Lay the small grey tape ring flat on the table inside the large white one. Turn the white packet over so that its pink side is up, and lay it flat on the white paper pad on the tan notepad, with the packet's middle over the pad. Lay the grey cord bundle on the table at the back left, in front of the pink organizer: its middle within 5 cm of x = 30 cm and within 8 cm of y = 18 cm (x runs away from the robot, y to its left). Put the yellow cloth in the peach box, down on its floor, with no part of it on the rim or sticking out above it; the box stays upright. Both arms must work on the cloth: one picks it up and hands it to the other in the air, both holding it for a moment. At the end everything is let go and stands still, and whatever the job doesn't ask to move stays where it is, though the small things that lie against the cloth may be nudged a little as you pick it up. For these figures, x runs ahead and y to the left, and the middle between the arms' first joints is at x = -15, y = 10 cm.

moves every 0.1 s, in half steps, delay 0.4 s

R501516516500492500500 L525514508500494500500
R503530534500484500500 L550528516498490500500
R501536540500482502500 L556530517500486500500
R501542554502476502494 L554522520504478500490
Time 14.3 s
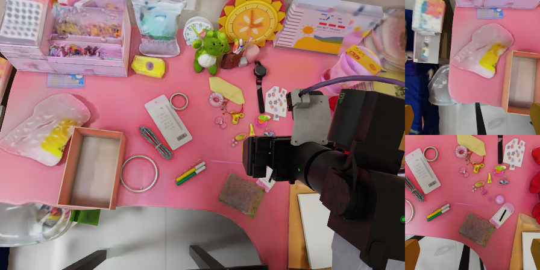C572 R550612281498590544600499506093 L417610278498588548600500505093

R503540560506474503494 L550520524508472499490
R504542566508470503500 L557522527510470501494
R503532554508476503500 L540514523510474499500
R501534554508474503500 L538516525510470499494
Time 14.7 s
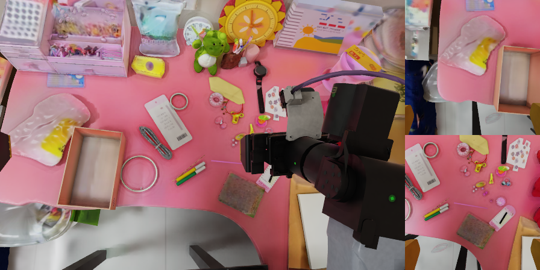C572 R550617285496591542599499512092 L427617279499590543600499503091

R501534556508472503500 L543522529508468499494
R501544564508470503500 L557534533504470502500
R500536552506476503500 L545530528502474500500
R500538552506474505493 L541530529504472500494
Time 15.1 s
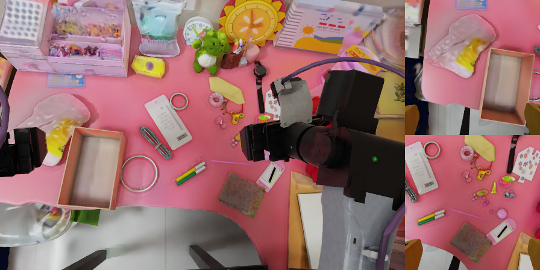C572 R550623292491591541597500523088 L437621282496590544599500510083

R501536554508472505493 L545530528506470501494
R503544562506470505500 L557536531504470502500
R500534550506476505500 L546532526502476502500
R500530552508474505495 L542528527504474500495
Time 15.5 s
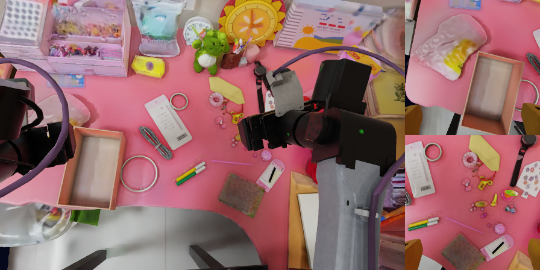C572 R551631300485591540594500535085 L447627285492590543598500520076

R501524556510472505495 L547522528508472499495
R504530566510470505500 L561526533508472501500
R503522556510476505500 L551516530508478499500
R503520556512476505500 L551514534508476499494
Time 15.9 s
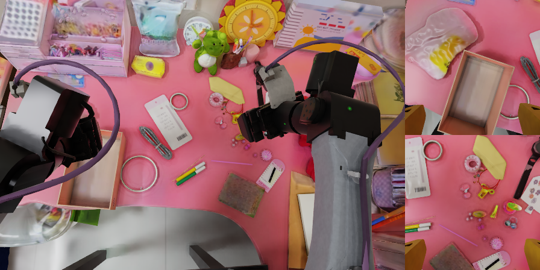C572 R551638306480591537590502544081 L456633288488591540596501527072

R503518558512474505500 L551510534510474499494
R504526570512470505500 L564516539510472499500
R503522556510476505500 L550518524506478501500
R502528550508476505493 L548520522504478502494
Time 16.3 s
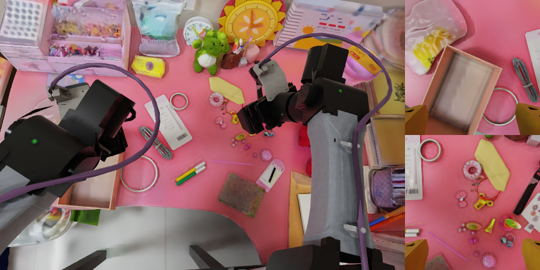C572 R551646313475591534584503554078 L465640290484591538594502534068

R502526552509476507493 L548520526506476501494
R503530564509474507500 L559526531504474504500
R502528548507480507500 L544524518502480506500
R499534540505478508500 L535534513501478506493
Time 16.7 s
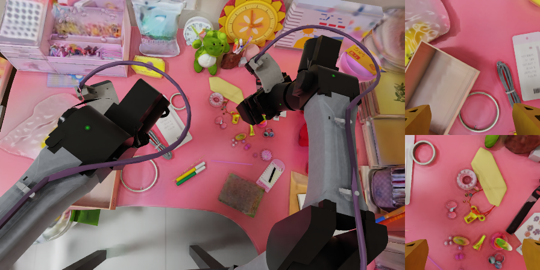C572 R552652321471590532577502564075 L476646294482591537590501543061

R497536540505474508500 L529542510501476506493
R496542550505470508500 L537552515501474506500
R495538533503476508500 L527544510499478508500
R490542519499476510493 L516552505499478508494
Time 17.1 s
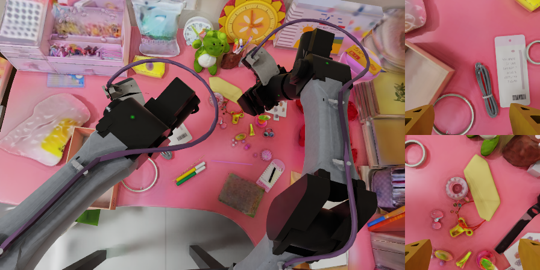C572 R552659329467589530570502572072 L487652299481591537586498550055

R487536511499474510493 L506552501499478508494
R487536517499474510500 L504556504501478506500
R485540509497476510500 L508558505501480506500
R484528499495482510500 L507538507502486506500
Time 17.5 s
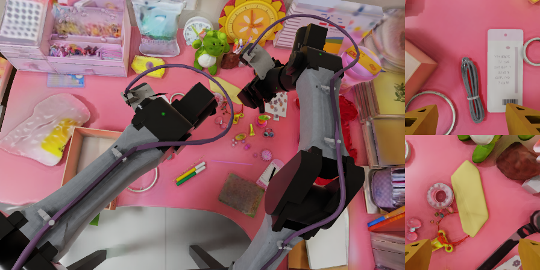C572 R553665336464589529561499579069 L493661301478591534581498558049

R483522493495484510500 L502532506502488506495
R483514493495486510500 L499524506504490504495
R481516494495486510500 L499524506504490504500
R481518492495488510500 L496528502502492506500
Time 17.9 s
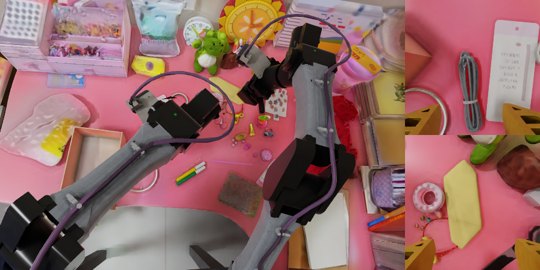C572 R553671340461588527553497585065 L495670301474592530576501565046

R481520490493490511500 L492534497499492508500
R483518489493490511500 L488538495497492510500
R483518491493492511500 L487538493497494510500
R483518491493492513500 L487538491497494510500
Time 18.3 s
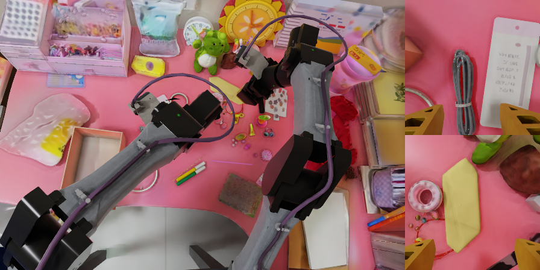C572 R553673341460588526549496587065 L496671302475592531574497567042

R483514489493492513500 L487534491497494510500
R483508489495494512500 L487528493497496510500
R483506487493494511500 L487522493497496510500
R485504487493496511500 L487518493497498510500
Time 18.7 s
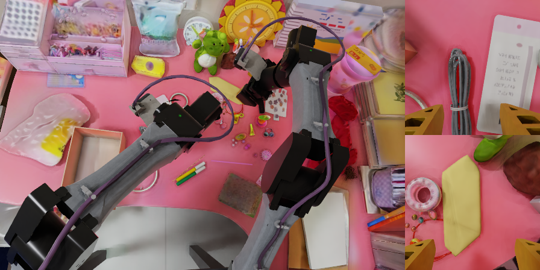C572 R553675341460588525547497588065 L496674303475592531572497569042

R485504487493496511500 L485518491497498510500
R487504489493496511500 L485518491497498510500
R485504489493496511500 L485518491497498510500
R485504489493496511500 L485516491497498510500
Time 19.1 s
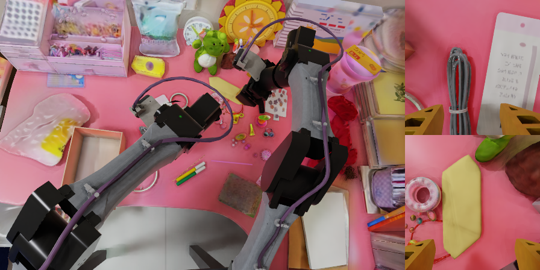C572 R553676341459588524546497589065 L496676303474592531572497570042

R485506487493498511500 L487514491497498510500
R485508487493498511500 L485514491497498510500
R487508487493498511500 L485514491497498510500
R485508487493498511500 L485514491497498510500
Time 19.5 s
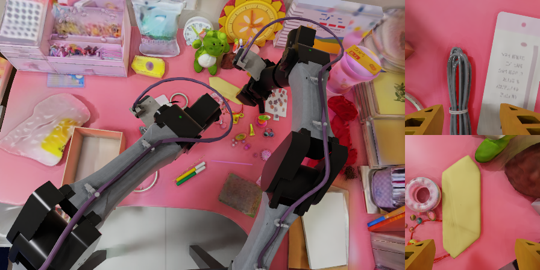C572 R553675342459588524545496589065 L496676303474592531572497570042

R487508487493498511500 L485514491497498510500
R485508487493498511500 L485514491497498510500
R487508487493498511500 L487514493497498510500
R485508487493498511500 L489512493497498510500
R485508487493498511500 L491506493497498508500
R485508487493498511500 L491500493497500506500
R487508487493498511500 L494494495
R487508487493498511500 L494494495
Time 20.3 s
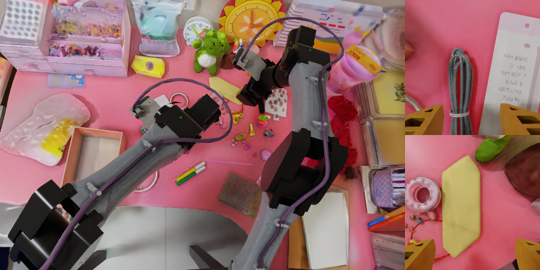C572 R553675342459588524545496589065 L495678303472591530571498570042

R487508487493498511500 L492494495
R487508487493498509500 L494494495
R487508487493498509500 L494494495
R489510487493498509500 L494494495
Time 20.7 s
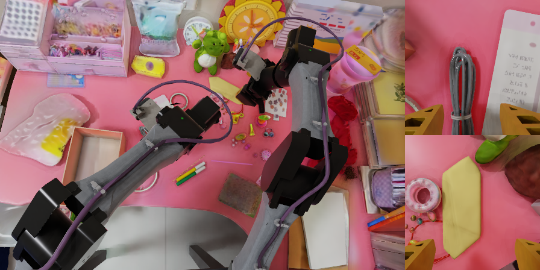C572 R552675342459588524545497589065 L495679302472591530571499571042

R489510487493498509500 L494494495
R489510487493498509500 L494494495
R489510487493498507500 L494494497
R489510487493498507500 L498494498
R489510487493498507500 L500494502
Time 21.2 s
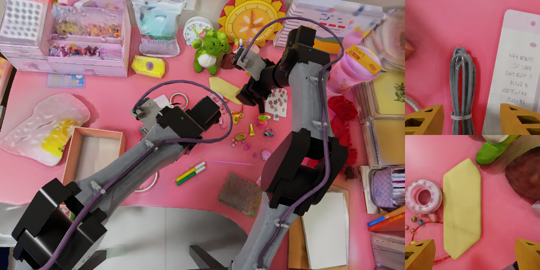C572 R552675342458587525545497589065 L495679302471591530571499571042

R491510487493498507500 L502494504
R491510487493498507500 L502496504
R491510487493498507500 L504494504
R491510489493498507500 L504494504
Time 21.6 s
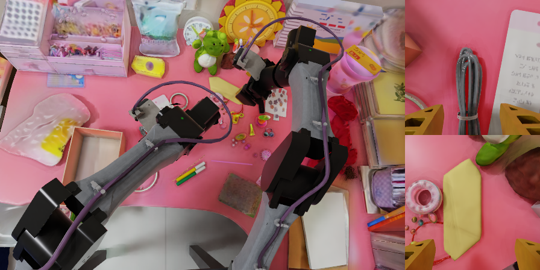C572 R552675342458587525545497589065 L494678301470591528571502571042

R491508489493498507500 L504494504
R493508491495498506500 L504496504
R493504493497498506500 L504496504
R494502495496498504500 L504494506
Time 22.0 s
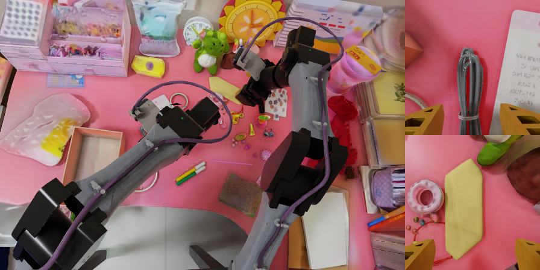C572 R552675341457587524545498589065 L494678301469591528571502571042

R492502495496498504500 L504494506
R489524489 L500516500
R487544483496502504500 L497538492502498498500
R487556485 L499550492
